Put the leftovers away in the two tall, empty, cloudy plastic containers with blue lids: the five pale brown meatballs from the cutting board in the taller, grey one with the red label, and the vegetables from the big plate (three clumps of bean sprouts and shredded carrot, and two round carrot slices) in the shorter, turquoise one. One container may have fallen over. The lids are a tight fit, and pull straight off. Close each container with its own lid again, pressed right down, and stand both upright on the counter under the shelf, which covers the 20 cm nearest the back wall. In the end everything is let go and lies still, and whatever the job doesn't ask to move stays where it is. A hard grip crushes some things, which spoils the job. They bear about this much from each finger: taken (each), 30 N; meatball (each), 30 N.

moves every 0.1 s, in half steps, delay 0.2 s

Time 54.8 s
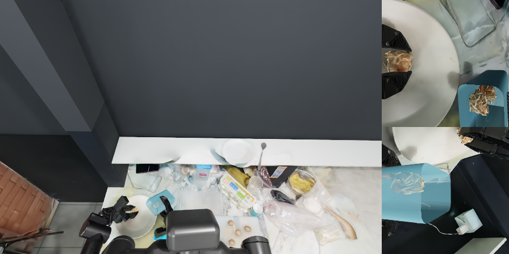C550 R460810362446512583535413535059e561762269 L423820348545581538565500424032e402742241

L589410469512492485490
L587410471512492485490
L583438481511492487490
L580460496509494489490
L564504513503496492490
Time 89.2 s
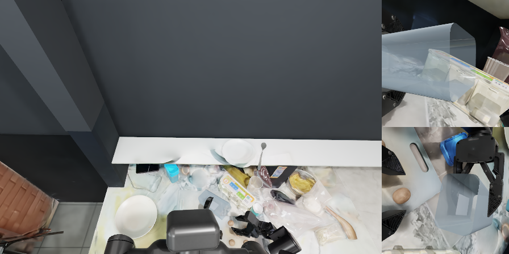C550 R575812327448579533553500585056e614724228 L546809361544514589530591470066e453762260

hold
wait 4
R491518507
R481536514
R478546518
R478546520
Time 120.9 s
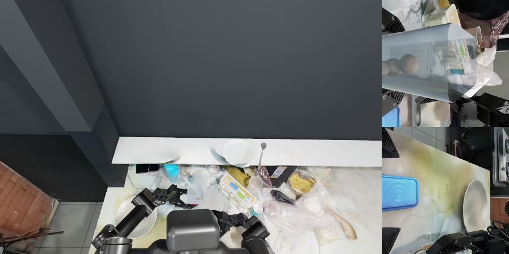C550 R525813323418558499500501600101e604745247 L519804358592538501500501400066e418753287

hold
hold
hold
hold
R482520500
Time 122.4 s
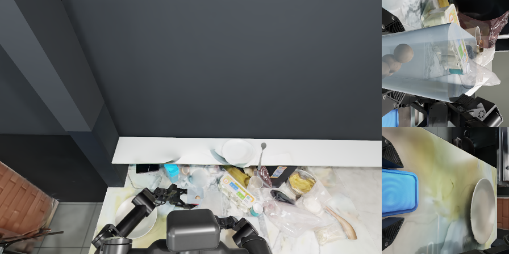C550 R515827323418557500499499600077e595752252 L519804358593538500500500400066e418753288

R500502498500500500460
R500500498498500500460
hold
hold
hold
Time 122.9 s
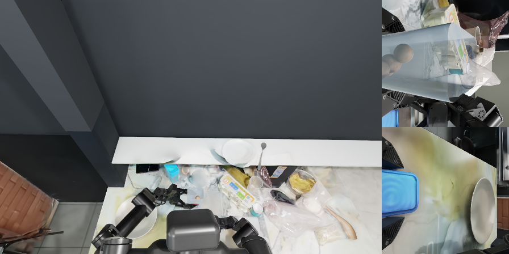C550 R515827323418557500500500600076e595752252 L519804358593538500500500400066e418753288

hold
R500468500
R500436502
R499402510
R498382516
R496370521
R496370521
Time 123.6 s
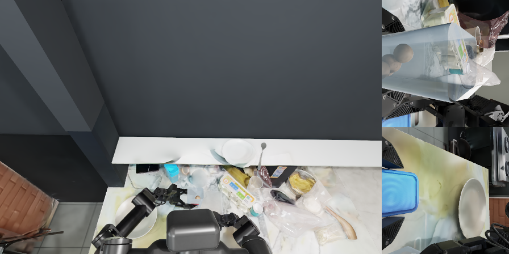C550 R514813324418557499500501600076e598750249 L519804358593538500500500400066e418753288

R496372519
R494370521
R495370527506500501490
R495368531506498501490
R495402567
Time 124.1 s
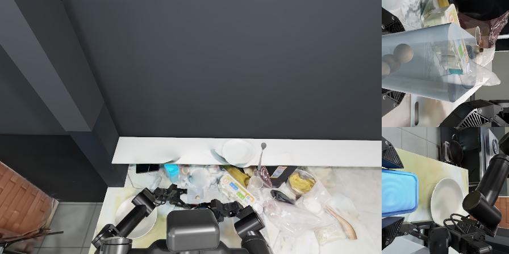C550 R512780328418557499500502600076e602748253 L519804358593538500500500400066e418753288

R495434603508500499490
R495480621
R495514623
R495532589
R498534555
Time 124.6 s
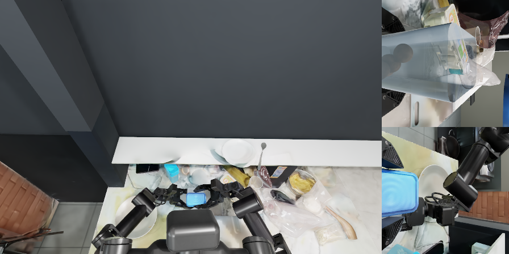C550 R511765348418557500499500600076e600750273 L519804358593538500500500400066e418753288

R499520524
R499506510
R498498504
hold
hold
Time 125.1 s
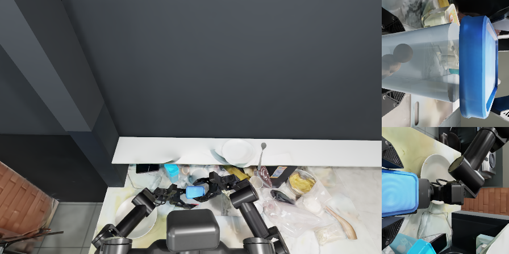C550 R511771358418557500499500600076e597751281 L519804358593538500500500400066e418753288

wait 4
R500504500500500502490
R498508500
R498514500
R498516500
R500518498
R500518498
R500512498
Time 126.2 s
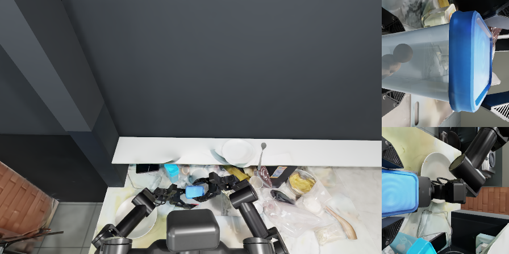C550 R510773358417556500499499600076e596751281 L519804358593538500500500400066e418753288

R502508498
R502506498 L504496500
R502506498 L504496500
R502506498 L502496500
R502506498 L502496500
R502504498 L502496500
R502504498 L502496500
R502504498 L502496502
L502496502
L502496502
L502496502
L502496502
hold
R500490500
R500476502
R500480502
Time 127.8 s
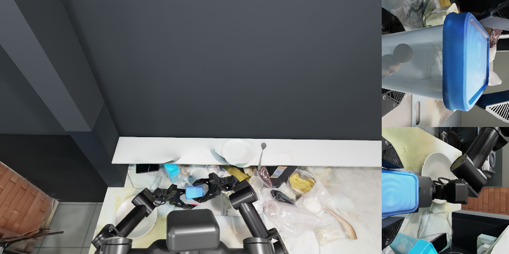C550 R510774358417556500499499600076e596751280 L519804358592538500500500400066e418753288

R502490502 L496508500
R502496500 L494512497
R502496500 L494512497
R502494500 L494510497
R502494500 L496508498
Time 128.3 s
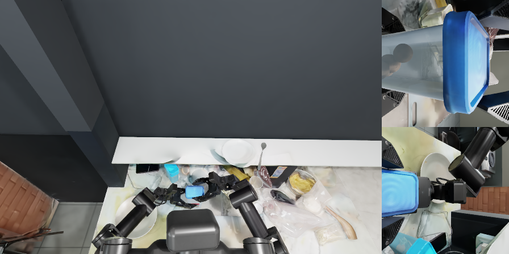C550 R510772358417556500500499600076e596751281 L520803358593537500500501400066e418753288

L498506498
L500504498
hold
hold
hold
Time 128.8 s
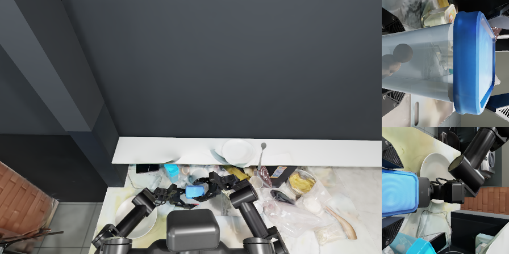C550 R510771358417556500499499600076e596751281 L519804358593538500501500400066e418753288

hold
R504506500500500502490
R506512501
R506520499
R502522500
R500516500
R500508498
hold
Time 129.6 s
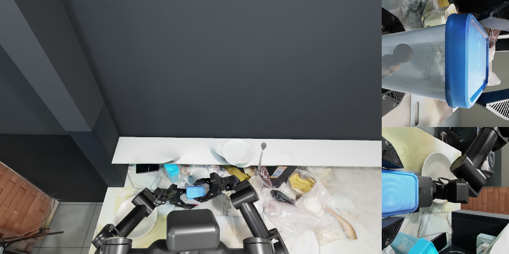C550 R511774359417555500499499600076e596751280 L519804358593538500500500400066e418753288

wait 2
R498508500
R498514500
R498520498
R498522498
R500516500 L502494500
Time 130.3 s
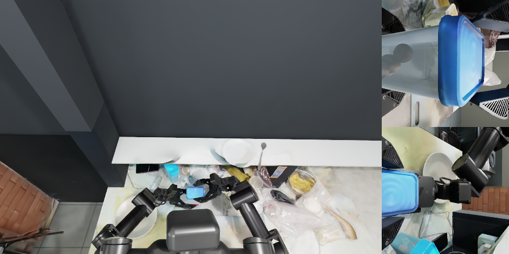C550 R511776358417555500499498600076e596751280 L519804358592538500501500400066e418753288

R500512500 L502490500
R500510500 L504490500
R500510500 L504490500
R500508500 L504492500
R500508498 L504496498
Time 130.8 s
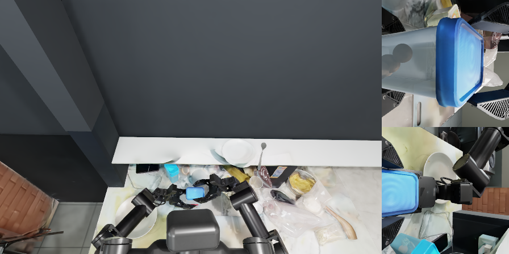C550 R511777359417555500499498600076e596752279 L518805358592539501501499400066e418753288

R500508498 L504498498
R500508498
R500508498
R500508498
R500508498
R500508498
R500508498
R500508498
R500506500
R500506500
R500502498498500498528
R500498498500500498528
R500496502500500500524
R500494502500500500511 L485518508498496504490
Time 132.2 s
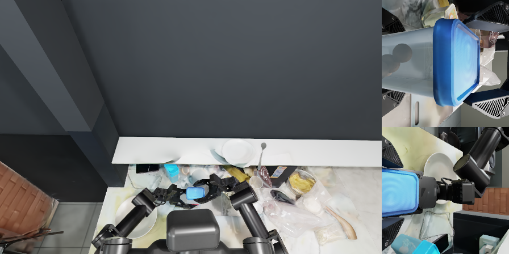C550 R511777358417555500499499600085e596751279 L520803357593537500500500400066e418753288

R522490502 L487514507
R544484499 L492508505
R568480501 L496506502
R581478502 L496504500
R573482502 L501502526500486500490
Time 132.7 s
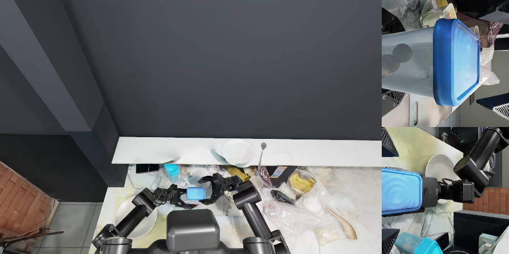C550 R517774358417555499499499600103e599750279 L519803358593537500500500400066e418753288

R557488502 L503502550500472500490
R528494501 L509500569500460498490
R510500501 L515502583500452496490
L517500587500450496490
L517500587502450496490
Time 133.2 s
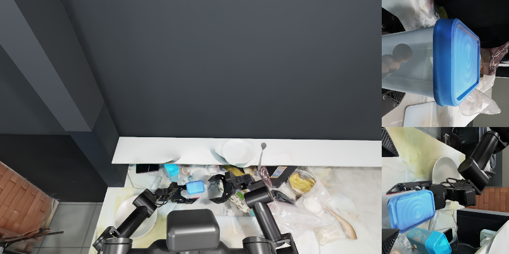C550 R530770359417556500499499600103e605747276 L519805371590538523525501403066e421755285

Re510492499 L517498589502450496490
Re512492501 L517500589500450496490
L519498590501448494490
L519498590501448494490
L524504574500460496490e564496538
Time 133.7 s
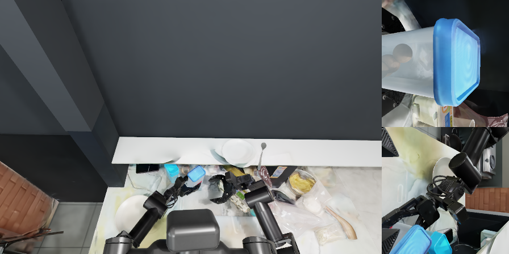C550 R530771358417556500499499600103e606746276 L521806396569536563568501426066e435759284

L525502564502472496490e547486549
L521508544504488500490
L521512526
L511508513
L507502505e494494517
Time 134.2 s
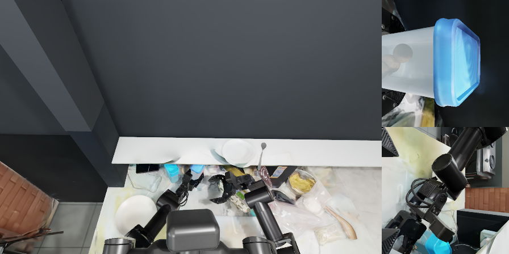C550 R530771358417556500499499600103e606746276 L524809412549534580585499448066e449758291

L504502500e489496509
L502502498
hold
hold
L502502498498500500538
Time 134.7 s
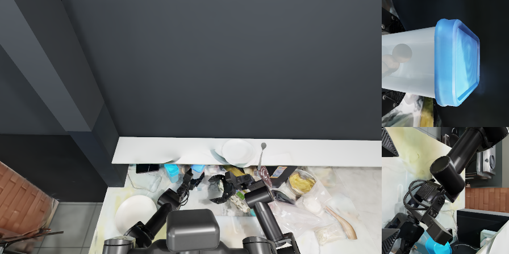C550 R530771358417556500499499600103e606746276 L525810413549533580585499448066e450757293

L502502498498500500538
L500500498500500500534
L500502498500500500518e480494516
L485500475500500500505e453500497
L469494457
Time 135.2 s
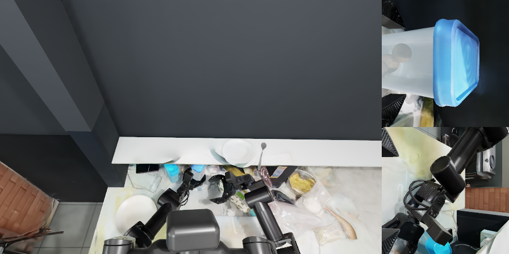C550 R530771358417556500499499600103e606746276 L525810413549534580585498448100e448757293

L459500432
L455504416
L452498410
L451490413
L460482428
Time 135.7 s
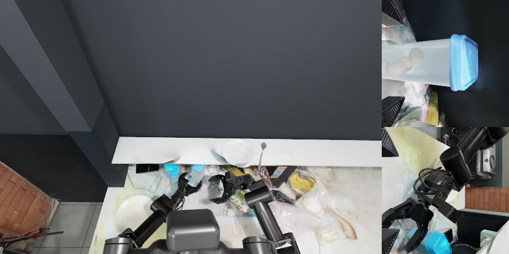C550 R530771358417556500499499600103e606746276 L517806400549533581585500448103e434759284

L470480443
L487488467
L496502484
L501506492
L501506494
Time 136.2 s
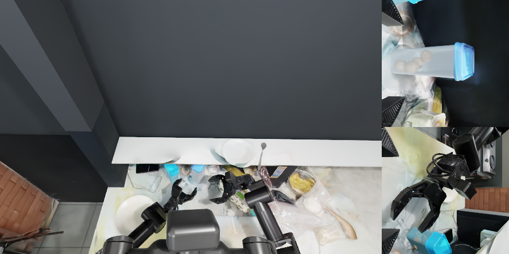C550 R530771358417556500499499600103e606746276 L509801388549533580585501447103e422758273

L502504496
L504502496
hold
hold
hold
